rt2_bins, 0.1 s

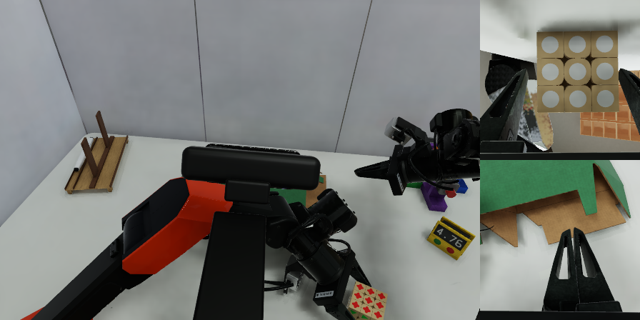R 378 -229 152, 32 81 -49, 93 -36 0, 0. L 155 -212 43, -27 -72 -64, 94 -35 -1, 79. Camera -154 -37 593, 77 10 -63, 13 -99 0

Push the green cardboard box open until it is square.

0 128 128 128 128 128 128 255 128 129 132 127 127 128 40
